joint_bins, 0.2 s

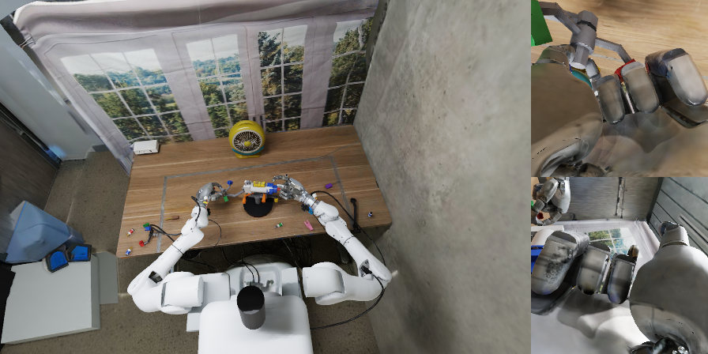R joints -60 -58 -21 -106 78 10 32, 484 -120 324, -14 87 48, -85 -35 40, 37, tips -39 -142 239, -37 -189 239, -11 -149 138, 8 -150 135, 27 -154 126. L joints 51 49 30 -119 1 41 11, 596 157 107, 33 -57 -75, 83 56 -6, 15, tips -50 155 230, -50 179 231, -27 152 133, -6 155 129, 17 164 122. Camera -182 -35 1406, 55 -3 -84, -7 -100 -1

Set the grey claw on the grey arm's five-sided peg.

128 128 128 128 128 128 128 108 128 128 128 128 127 128 128 128 128 128 128 128 128 128 128 128 128 129 129 128 127 128 0 128 128 128 128 128 128 128 128 128 128 128 128 128 128 128
